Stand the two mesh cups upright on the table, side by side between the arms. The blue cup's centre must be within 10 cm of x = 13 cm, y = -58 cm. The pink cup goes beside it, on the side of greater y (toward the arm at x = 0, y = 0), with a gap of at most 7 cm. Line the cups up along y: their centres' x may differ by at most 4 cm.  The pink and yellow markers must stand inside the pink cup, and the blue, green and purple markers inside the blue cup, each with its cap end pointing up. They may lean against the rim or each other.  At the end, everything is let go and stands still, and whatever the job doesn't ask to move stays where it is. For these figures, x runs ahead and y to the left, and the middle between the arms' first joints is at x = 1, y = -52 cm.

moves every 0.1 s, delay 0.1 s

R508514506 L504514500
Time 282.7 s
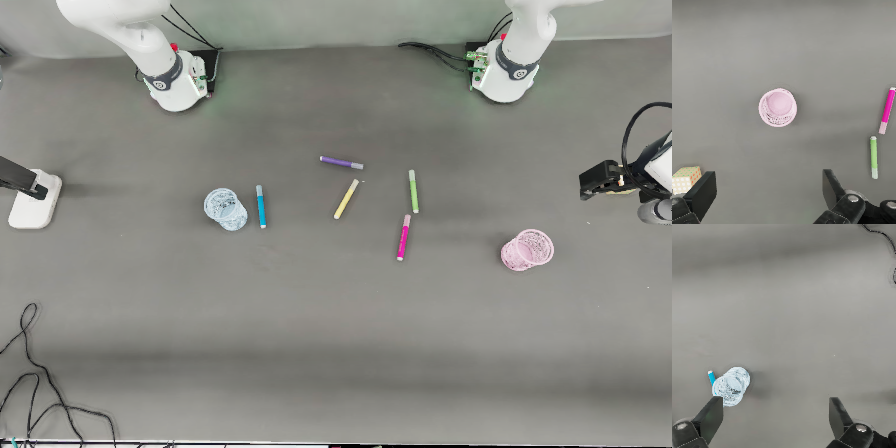C570 R369627313506600499401506511085e362567433 L612638313506600507401506508086e623567427

R516527512500499501500 L507528500499499501500
R529548522500498501465 L514550499498498501465
R539562532499497502465 L519567500498497502465
R544569541499498502465 L522576502498497502466
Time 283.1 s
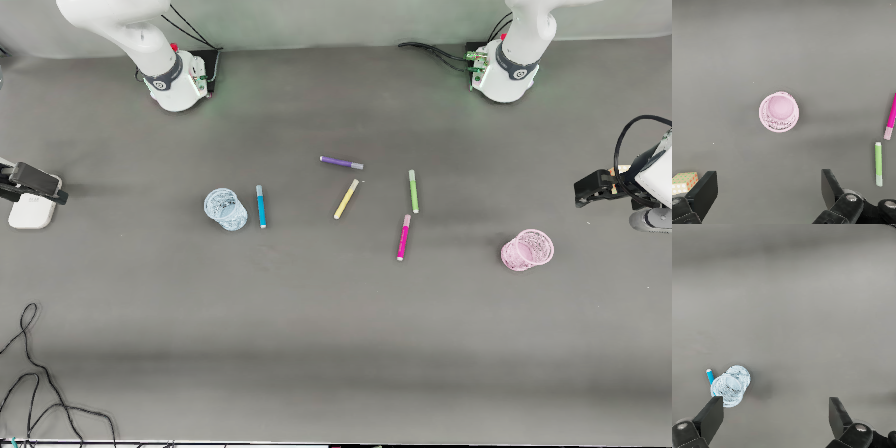C570 R373637314506600501401506509077e363567434 L613646312506600505400506507076e623568427

R544570546498498503481 L522579504498497503483
R541569548498498503500 L520578504498497503500
R539567547498498503500 L519576504497497504500
R538567545498498504500 L517574504497498504500
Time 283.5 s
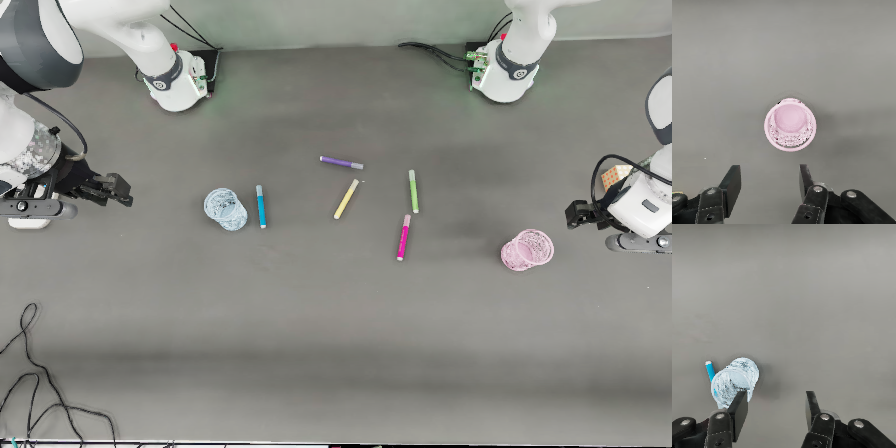C570 R388660325505600503400505505050e364566439 L620671312505600503400505503050e625569424

R537567542497498504500 L516574503497498504500
R536569539497498504500 L512567503498499504500
R535570537497498503500 L509560502498499504500
R528568528498498503500 L504537501499500503500
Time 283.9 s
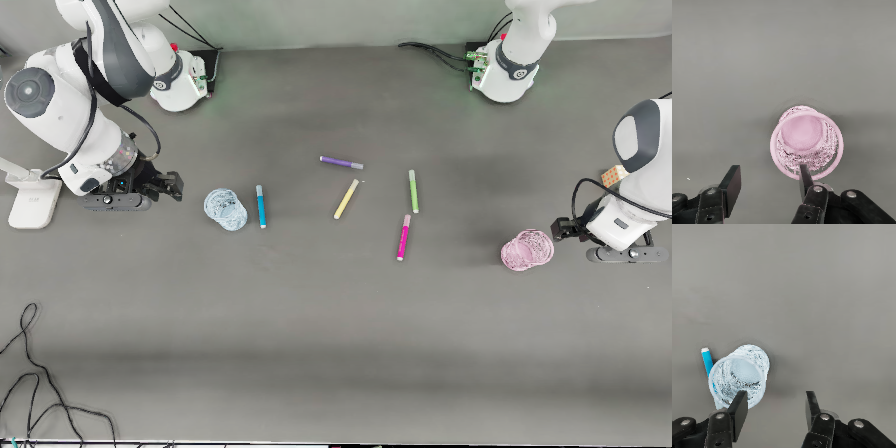C570 R401682337503600502400503502050e366566440 L625693312503600501400503500050e626571418

R522565520499498503500 L501518500
R512544509 L500502500
R506524501 L500495500
R502507497 L500494500
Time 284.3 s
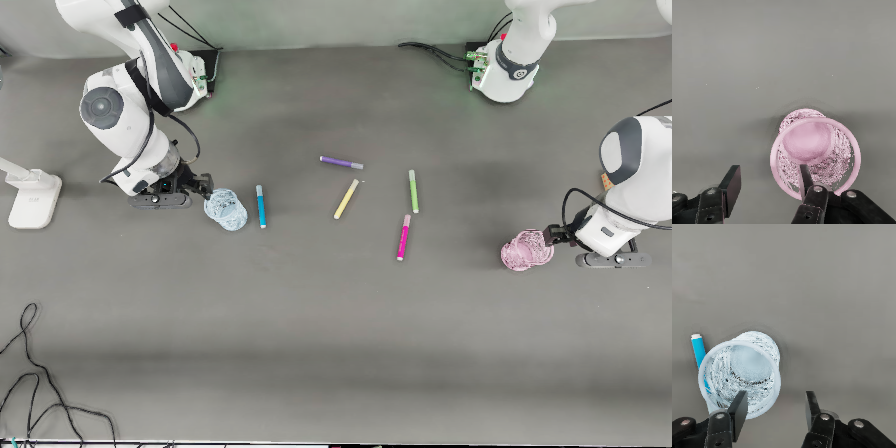C570 R407700344501600503400501499050e369567435 L626702313502600501400502499050e627573413

R501498496 L500494500
R501495496497501501500 L500494501
R501495496497501501500 L501495501
R501496497 L501496502
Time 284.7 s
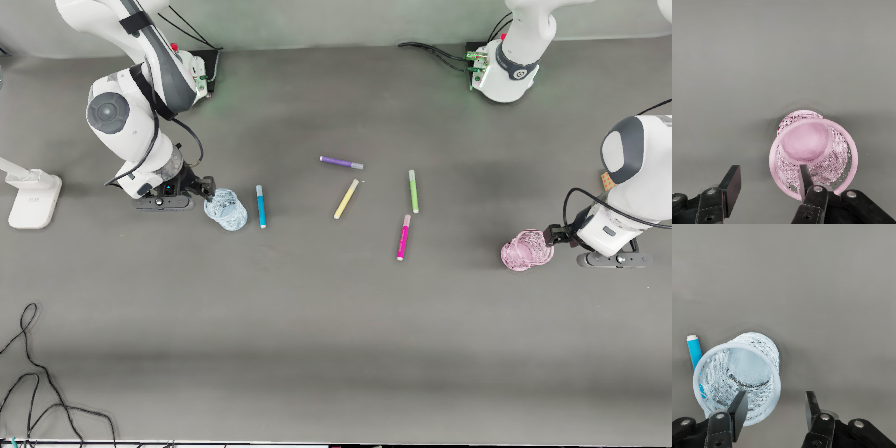C570 R407702344501600502400501499050e370567433 L626701312501600500400501499050e627573414

R501496499 L500499503
R500497500 L500501503
R500497501 L499502504
R499498501 L499502504
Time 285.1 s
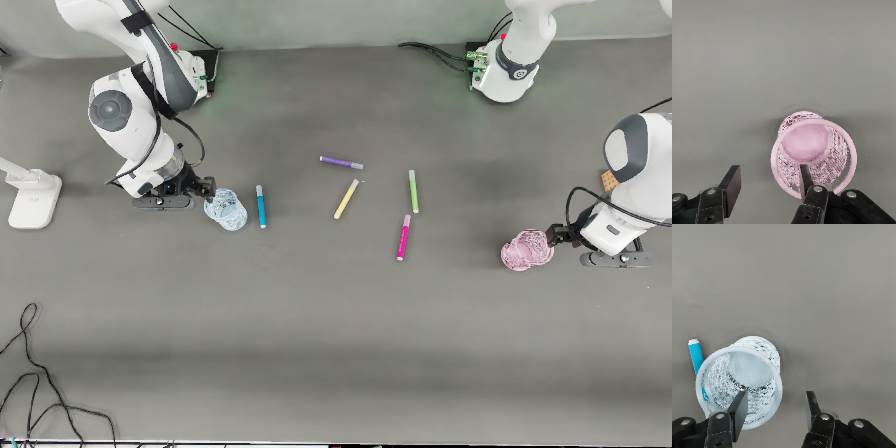C570 R408702343500600501400500500050e370567433 L626700312501600500400501500050e627573414

R499499501 L499501503
R498500501
R498500502
R498501502
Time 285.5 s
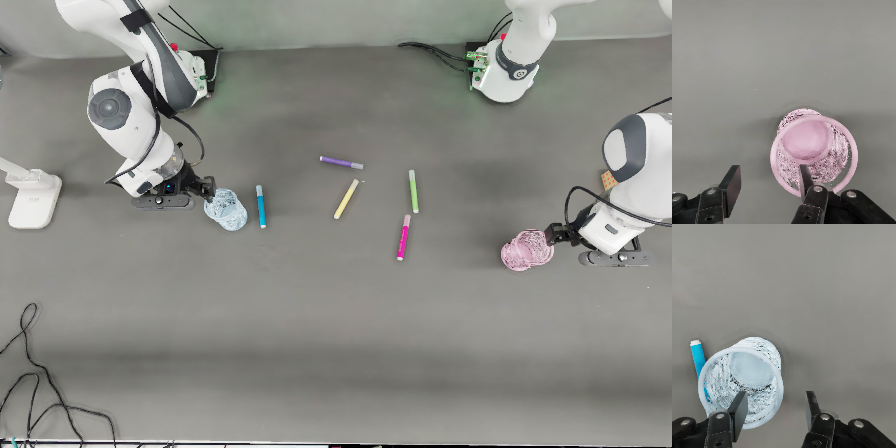C570 R408701343500600500400500500050e370567434 L626700313501600500400501500050e627573414

R498501502
R498501502
R498501502
R499501502
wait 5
R500516500 L499516499
R500533501 L499533498
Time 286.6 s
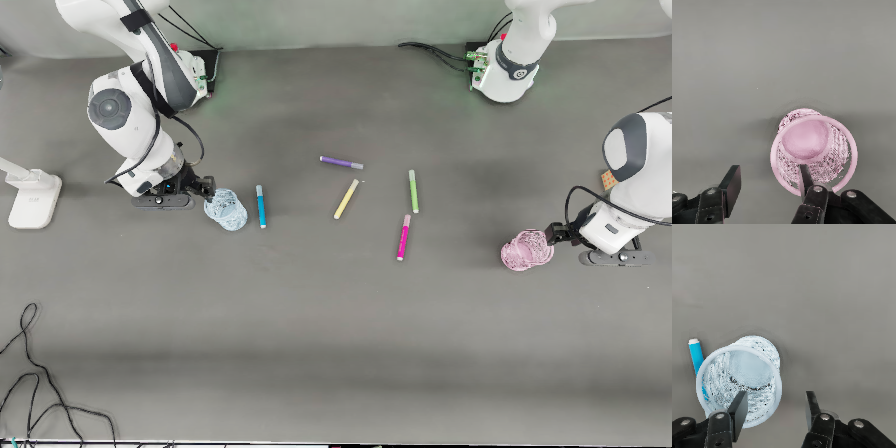C570 R408701344500600500400500500050e370567433 L626700313501600500400501500050e627573414

R500542500 L499541496
R501547498 L499546493
R502541495501501500460 L500540491499500500460
R503532493501501500460 L501531491499500500460
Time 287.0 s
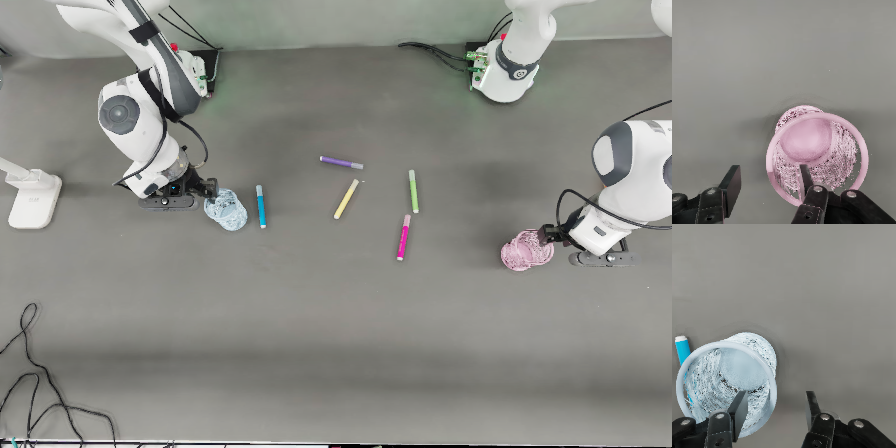C570 R407709346500600500400500500049e371568430 L626709314500600501400500500049e628575411

R503522492501501500460 L502520491499500499460
R503514491500501500467 L502511491498500499469
R503509491500500500483 L503506490498500499484
R503508491500500500491 L503505491498500499492
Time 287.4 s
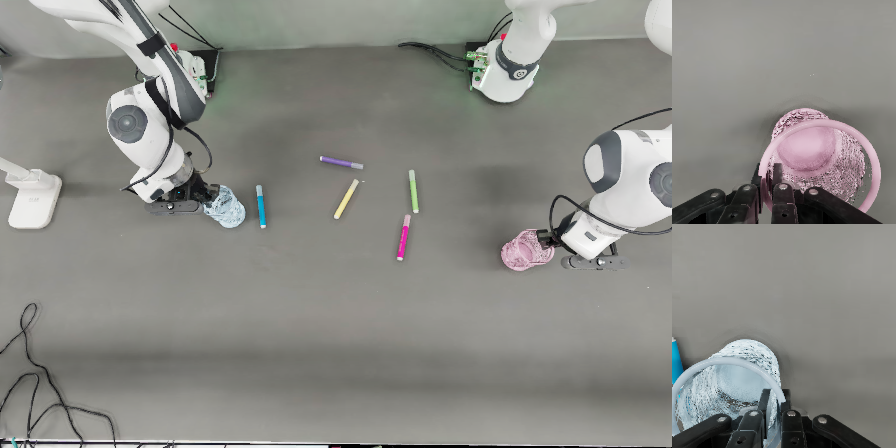C570 R407714346500600501400500500008e372569426 L625714314499600501400499500007e628577408

R503508491500500500493 L503505492499500499494
R503508491500500500493 L503506492499500499494
R503508491500500500493 L503505492499500499494
R503508491 L503505493
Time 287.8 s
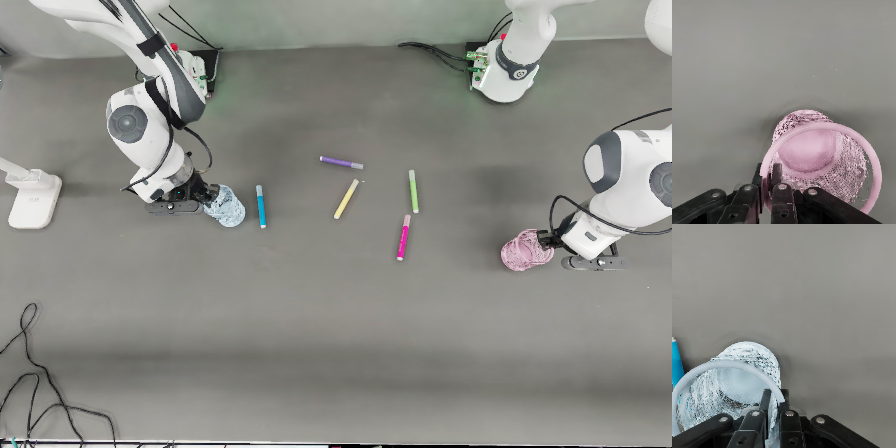C570 R407714346500600501400500500007e372569426 L625714314499600501400499500007e628577408

R505493496 L499489497
R508479500 L494474500
R520468520 L475463518
R531459542 L457455539
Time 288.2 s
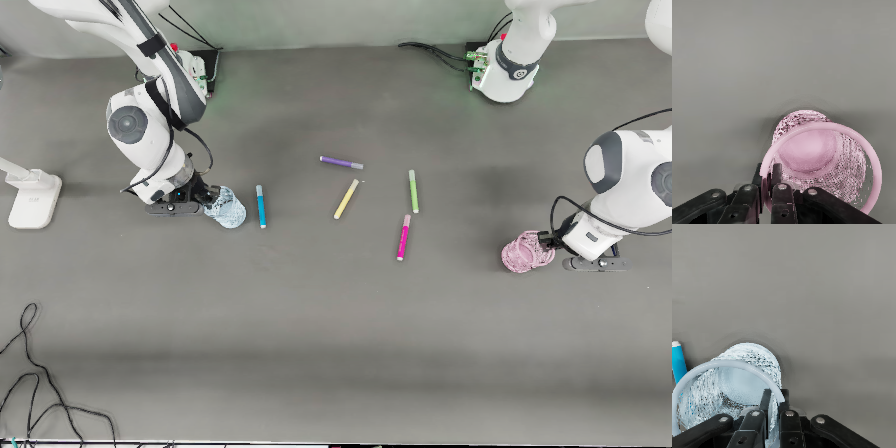C570 R408713344500600500400500500007e372569427 L625712312500600499400500500007e627576409

R541462563 L440460560
R546468577 L432468576
R544478585 L431479584
R541486586 L434486586
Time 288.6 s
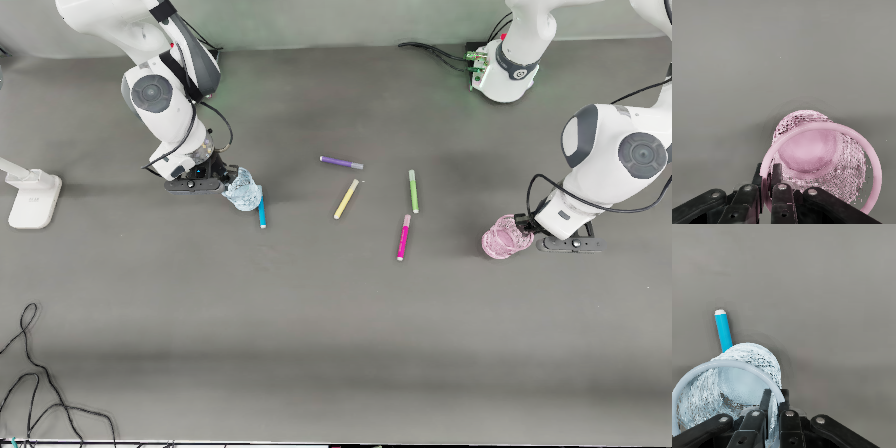C570 R422705357499600500400499499007e372567436 L607704323500600499400500502007e623571419

R540490585 L436490583
R540492582 L438492579500497500494
R540492580 L439492577499497500494
R540492579 L439492575499497500494
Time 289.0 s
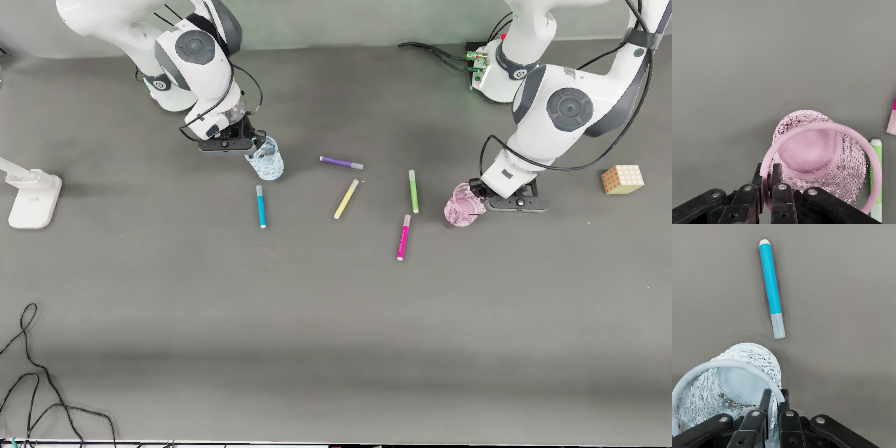C570 R437704380499600500400499499007e372565447 L585703344500600501400500502007e618566432

R540492577 L440491574499497500494
R540492577 L442491573499497499494
R540492576 L445492574498497499494
R540493574 L447492574498497499494
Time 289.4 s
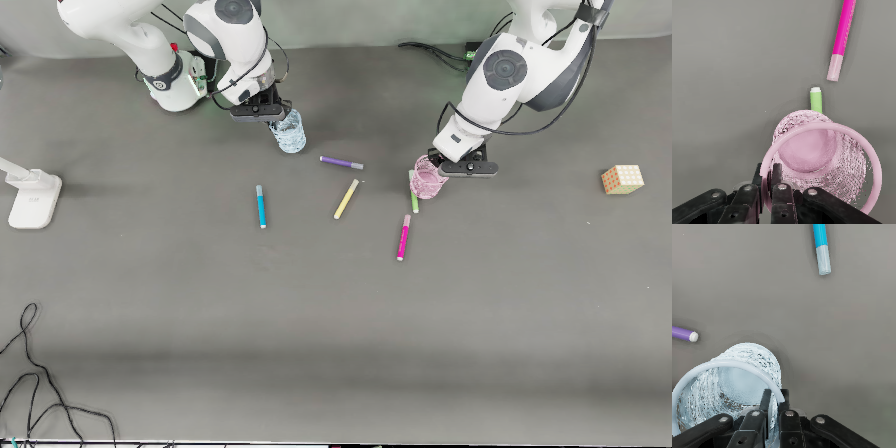C570 R452705403499600500400499499007e373565452 L563703364500600501400500502007e614565441

R542497571 L451493576498497500494
R543502568 L455493577498497500494
R535515554502502499493 L460493579498497499494
R528527540503501500493 L463494580498497499494
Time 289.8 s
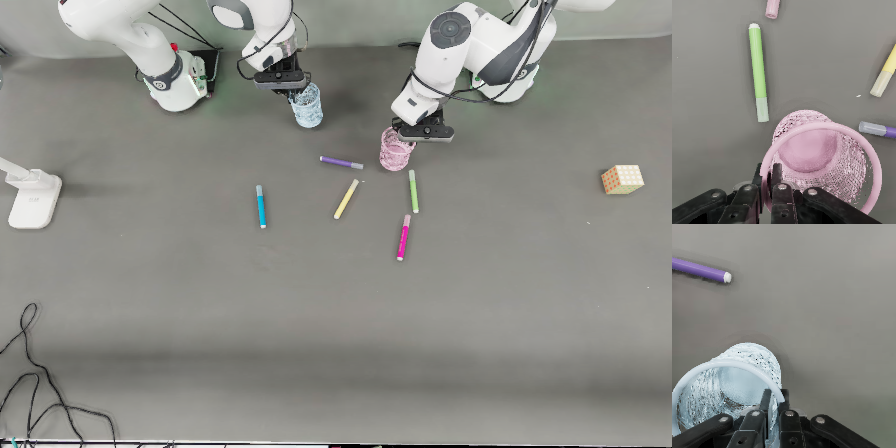C570 R464704424500600498400500499007e375566454 L543703386500600502400500503007e612565449

R517525522503501500493 L466494581498497499494
R510518510504501501493 L469495581498497499494
R506509504 L471500578498497499494
R505501500 L471504575498497499494
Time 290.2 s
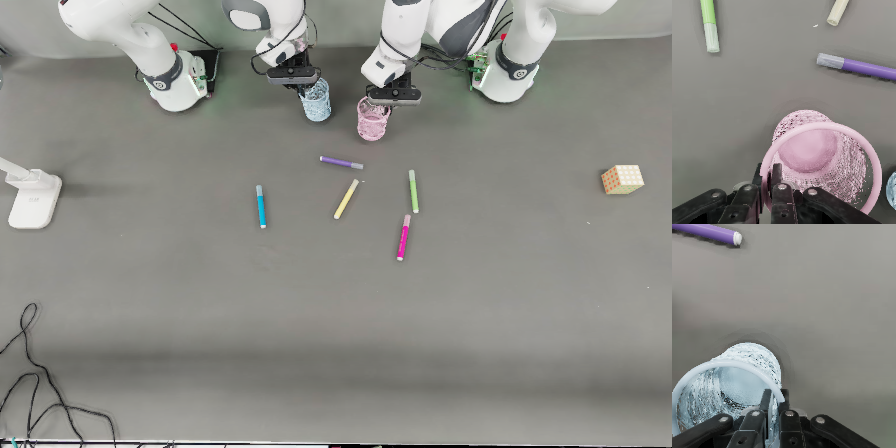C570 R469711432500600500400500500007e381567449 L529703412500600502400500503007e611565455

R503498498 L478514558498497499494
R501498497 L483524543499497499494
R499499498 L491522522
R498499499 L497518509
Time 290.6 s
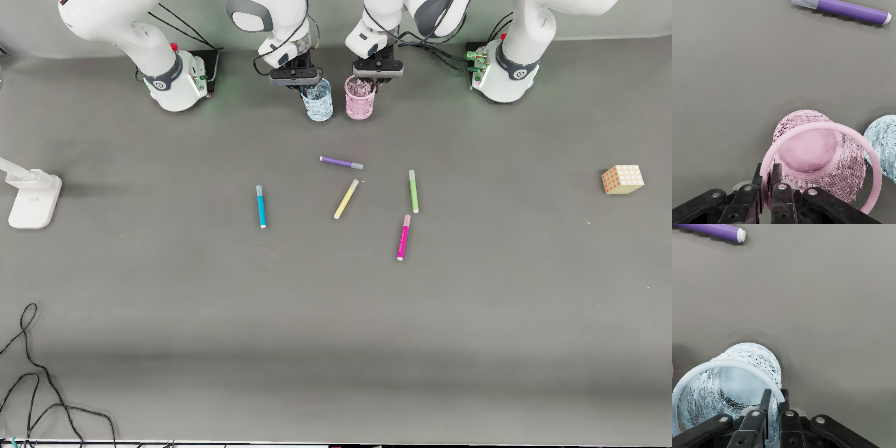C570 R470711432500600501400500500007e382567448 L521706430500600498400500502007e609565457

L500511500
R499500501 L501504495
R499500502 L502500494
R499499502 L502498495
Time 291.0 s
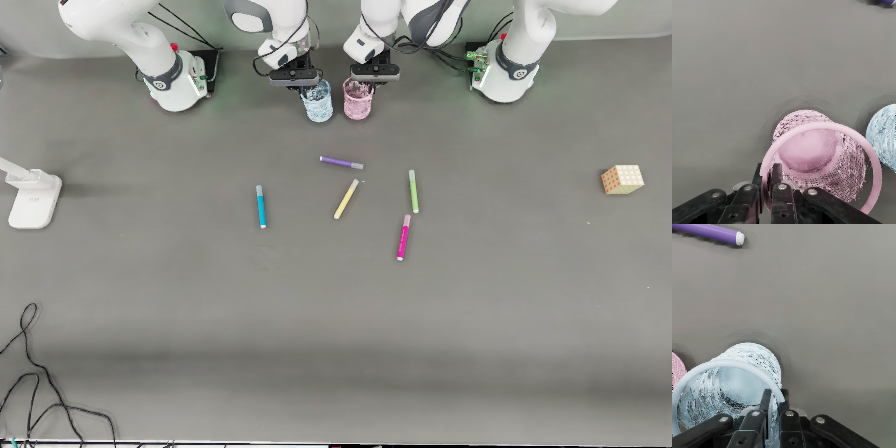C570 R470711431500600501400500501007e382567448 L520710432500600502400500501007e606566451

L503498497
L503498499
L504499499
L504499499
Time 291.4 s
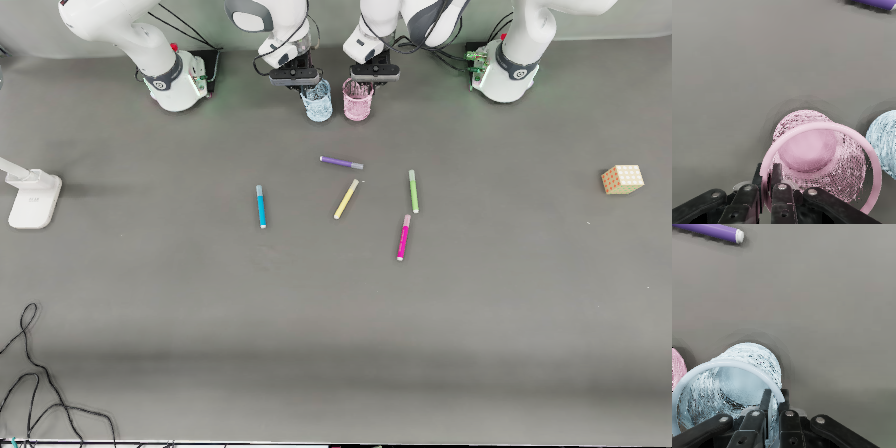C570 R470711431500600501400500500007e382567448 L520710432500600501400500500007e606566450

L503498498
L502498498
L501498498
L501498498
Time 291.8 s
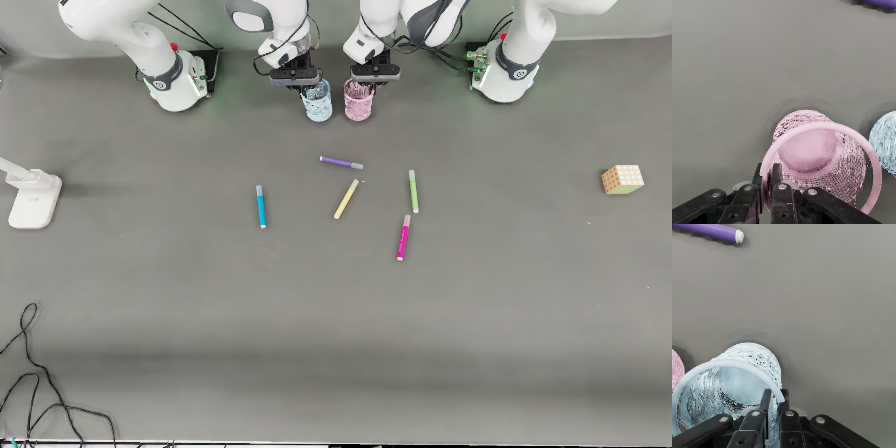C570 R470711431500600501400500500007e382567448 L520710432501600501400501500007e606566450

L501498498
L501499499
hold
hold
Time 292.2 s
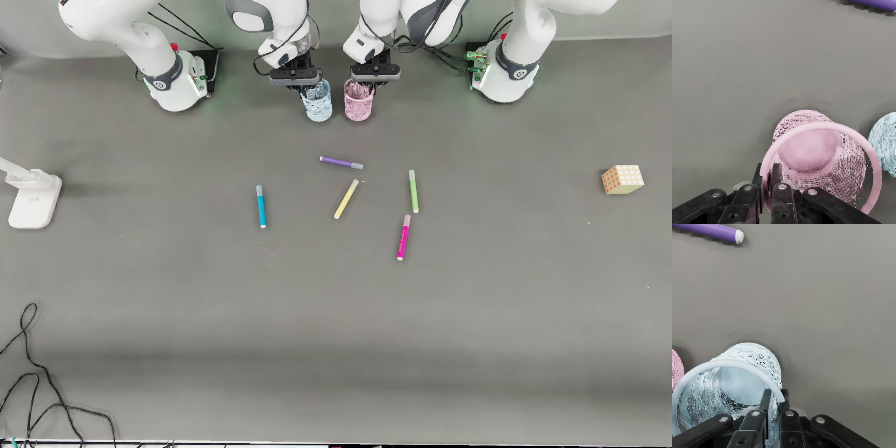C570 R470711431500600501400500500007e382567448 L520709431501600500400501500007e606566451

hold
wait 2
R500505500 L501507500
R500511500 L501514500
R500513500 L501516501
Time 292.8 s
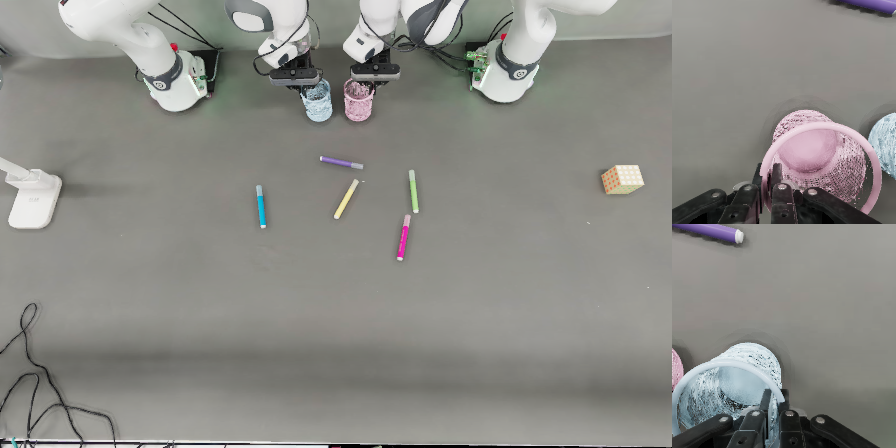C570 R470711431500600501400500501007e382567448 L521709431501600498400501500007e606566451

R500515500 L499518504
R501515501500499499537 L497518506504500502538
R502514501500499498537 L496517506504500502538
R502512501500499498537 L495514506504499502537
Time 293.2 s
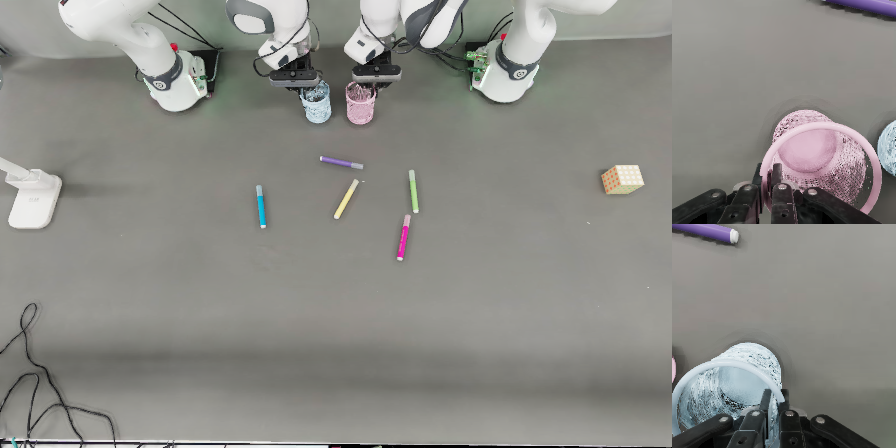C570 R469712431499600501400499501013e383567447 L522712430502600496400502500013e605566449

R502511501500499498525 L496512505504499502524
R501510501500499499512 L496510505504499502511
R501509501 L496509504504500502500
R501509501 L496509504504500502500
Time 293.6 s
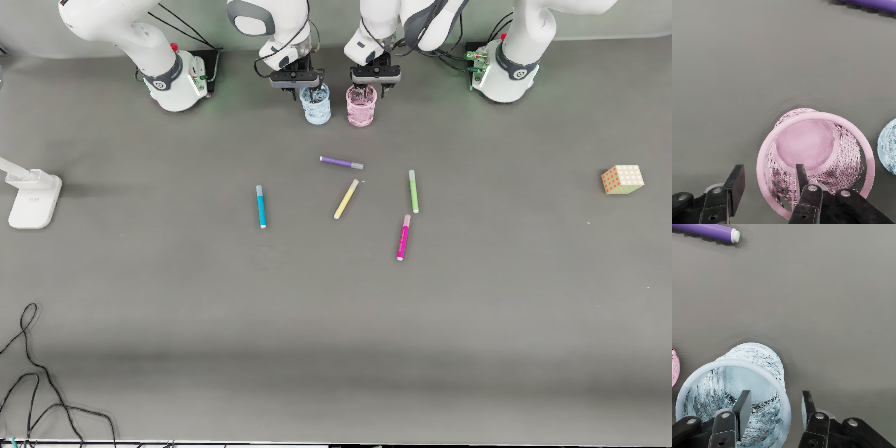C570 R469713431499600500400499501044e384568446 L522713430502600496400502500044e604566447

R501509501 L496509504504500502500
R501490502 L497490504504500502500
R500470502 L498471503503500501500
R495446491 L496449494501512502500
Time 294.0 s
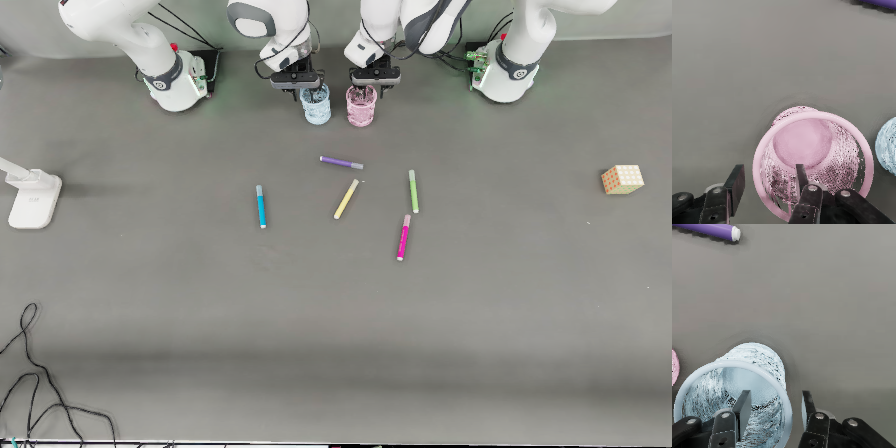C570 R470714431499600501400499501044e383568446 L521713431501600500400501499044e605566447

R488425479 L496430484497524502500
R476424458 L492435467493538504500
R466432443 L488446456493546506500
R458451433 L485469452495551507500
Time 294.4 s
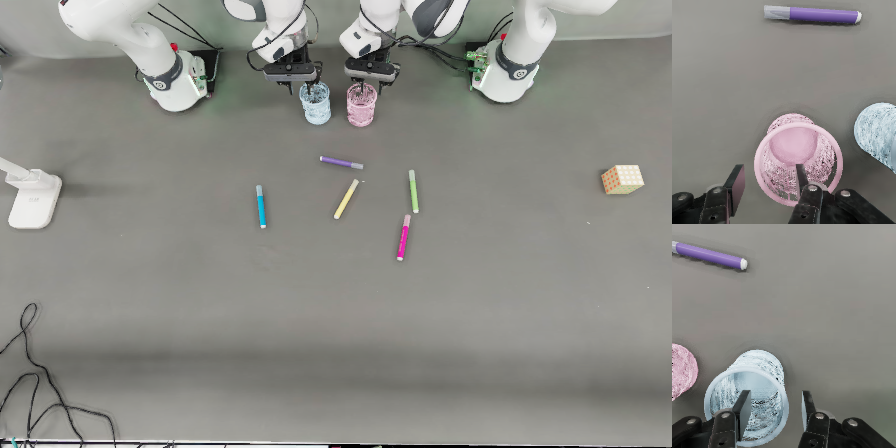C570 R468698423499600501400499501044e375566454 L519700423498600498403499524044e610565457

R454468429 L484489450498554505500
R452481428 L481506449499555505500
R452488429 L477518448499556505500
R453489429 L475529450499557505500
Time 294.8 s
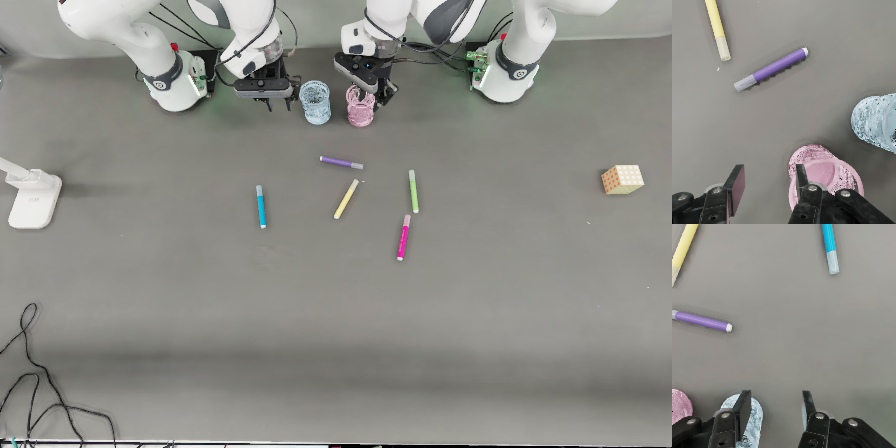C570 R456689400500600500400500502044e367565458 L516695406491599494429498571044e611565453

R454488428 L474536452499557505500
R457487428 L474544457499557505500
R460486426 L475548461499556506500
R467488432502497501500 L476550468499550506500
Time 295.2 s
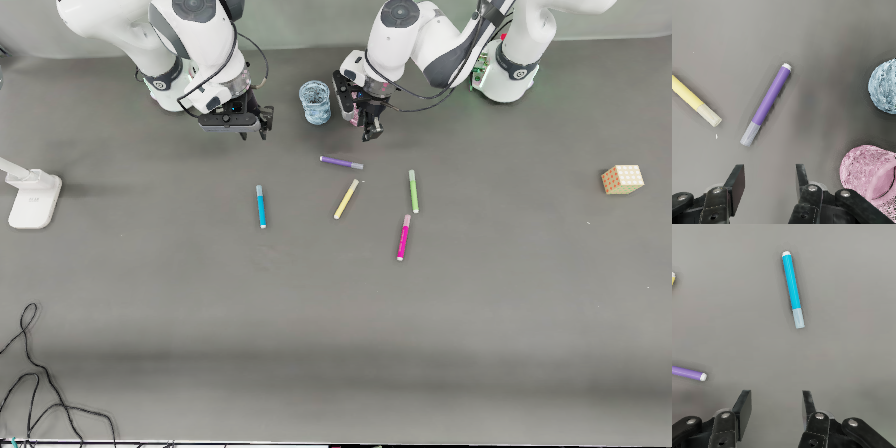C570 R442686377501600499400501502044e366565454 L512706391484599497480499598044e604569434

R472491437503497501500 L478551473499543505500
R484494459503497501500 L482535483500529504500
R494496477503497501500 L485518491501517503500
R500496492502497501500 L488503496500509502500
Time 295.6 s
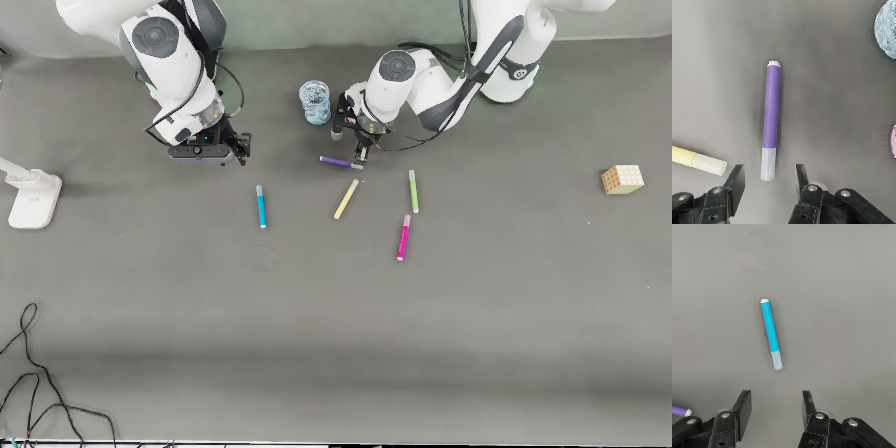C570 R433685360501600499400501503044e368565448 L509721383480598504518500598044e599577415

R502495499502497501500 L491493497499505501500
R501494501501497501500 L494490498498504500500
R501493501501497501500 L495491500498504500500
R501494500 L497492501
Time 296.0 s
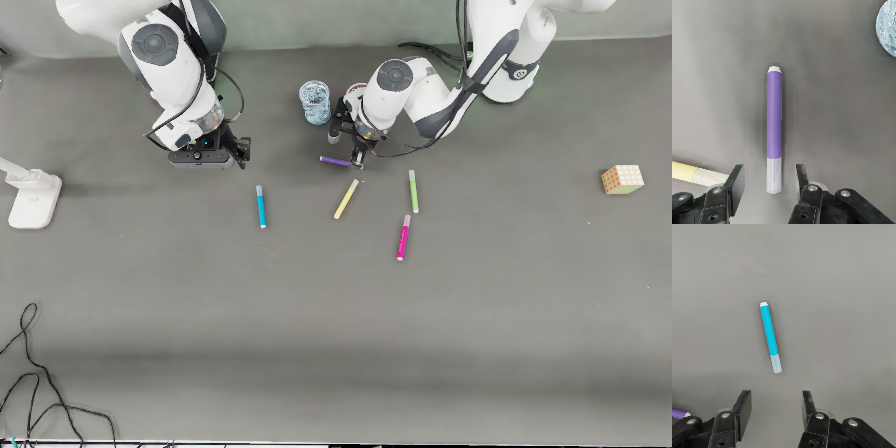C570 R433685359501600500400501502044e369565446 L507722382479598505522500597044e598579412

R501495500 L500494502
R500498500 L502496502
L503497501
L502499501
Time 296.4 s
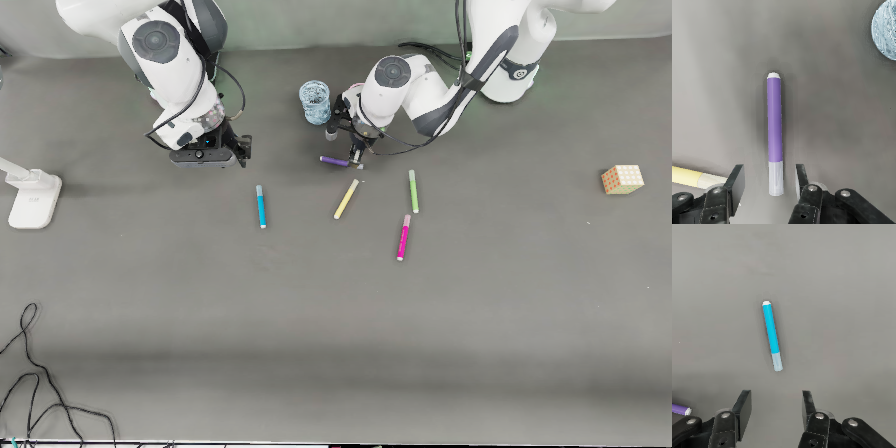C570 R433684359500600500400500500044e369565446 L506720382479598504525501597044e598579413

L502500500
L502501501
L501502501
L501502500
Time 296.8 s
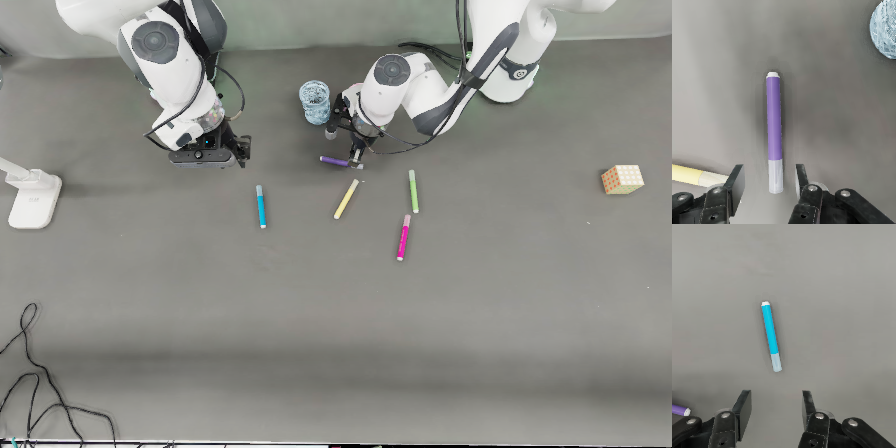C570 R433684358500600500400500500044e369565446 L506720382480598504525501597044e598578413

L501502500
L501502500
L501502500
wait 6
L499512501
L499524501
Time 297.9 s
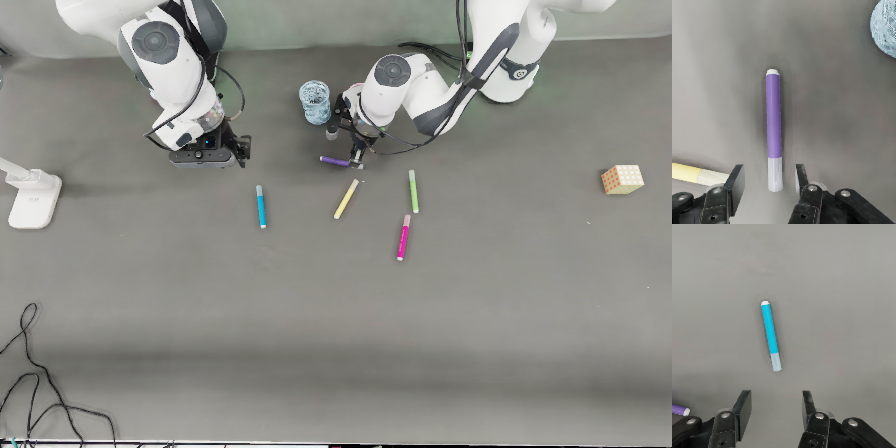C570 R433684359500600501400500500044e369565446 L507720382480598504525501597044e598579413

L499530501
L497533501
L496527501
L495521499
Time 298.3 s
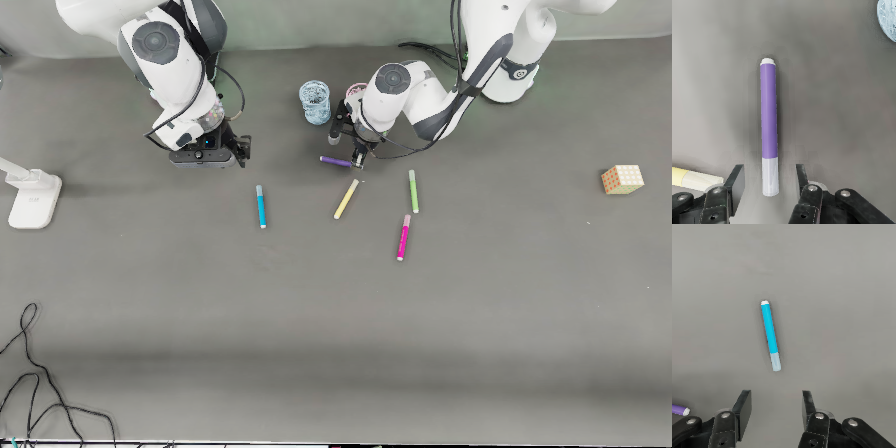C570 R433684359500600501400500500044e369565446 L508727383480598505525500597044e595581411

L494512498
L493505496
L492502496
L492501496
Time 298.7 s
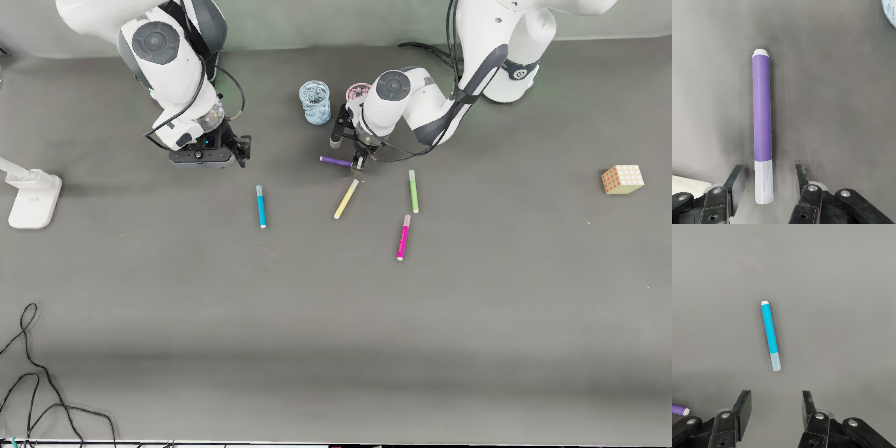C570 R433684359500600501400500500044e369565446 L508731384480598505525500597044e594583409

L492501496
L493501496
L493502496
L495503497
L497503499
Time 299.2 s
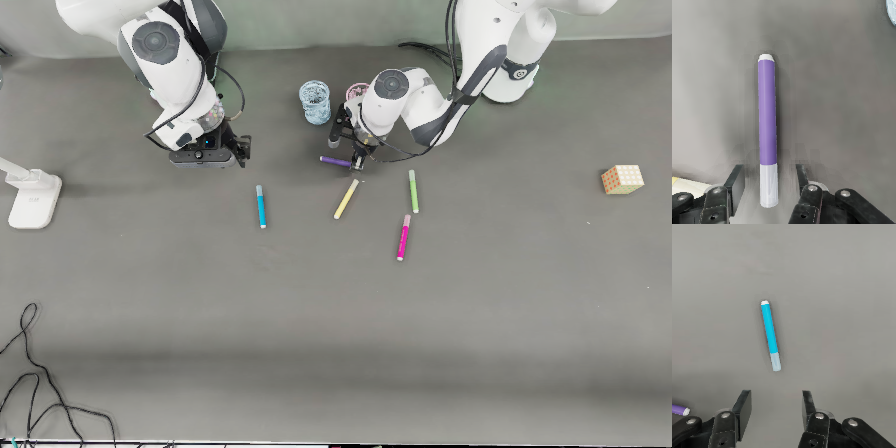C570 R433684359500600501400500500044e369565446 L507730383480598504525501597044e594584409

L498503500
L500502500501500500460
L500500500501500500460
L501499500500500500460
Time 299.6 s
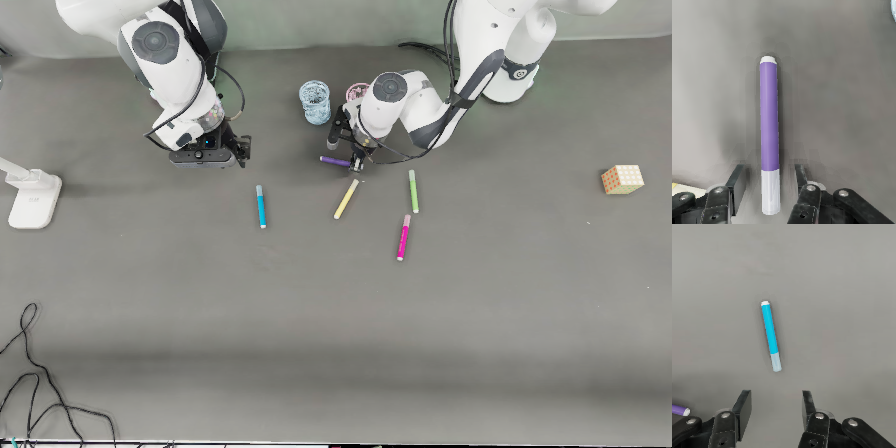C570 R433684359500600500400500500044e369565446 L506732383480598505525500597034e593585408

L501498500500500500475
L502498500500500500482
L502498500500500500482
L503484506504493496482
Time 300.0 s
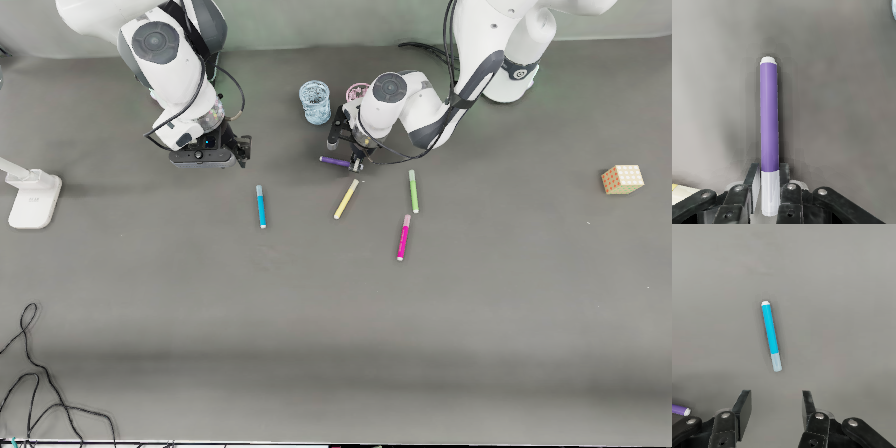C570 R433684359500600500400500500044e369565446 L506732382480598505525500597018e593585408

L504469512508487493490
L503448522516476486490
L503430530521468481490
L499419535523464478490
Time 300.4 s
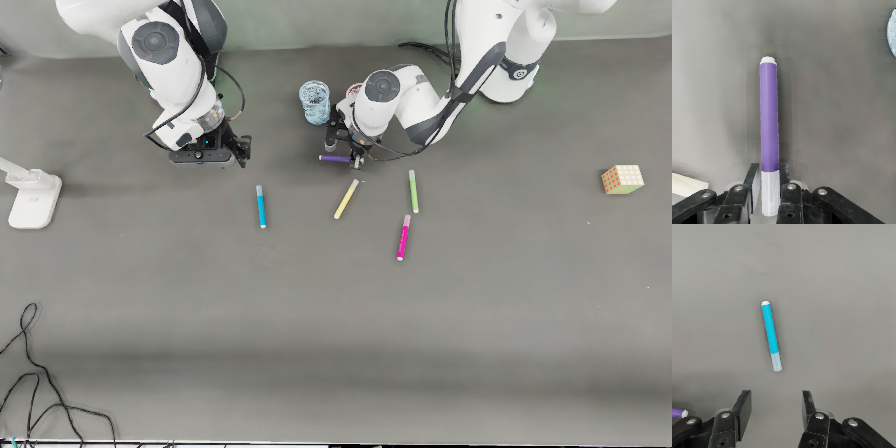C570 R433684359500600501400500500044e369565446 L507726386487598512509489599018e595582410

L495414537524462478490
L488416540525461479490
L483420541527460479490
L476428548528460479490
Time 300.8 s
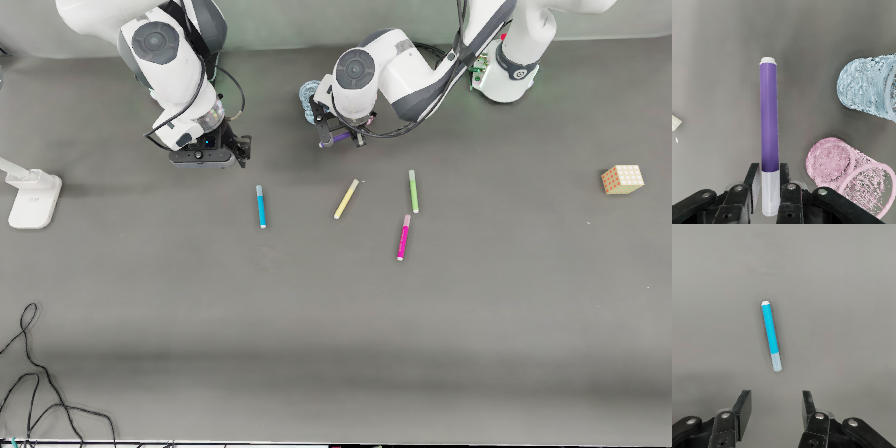C570 R433684359500600501400500500044e369565446 L506701395502595532465471589018e597577417

L470434554529460480490
L464445559529460480490
L461453561530461480490
L458463559530461480490
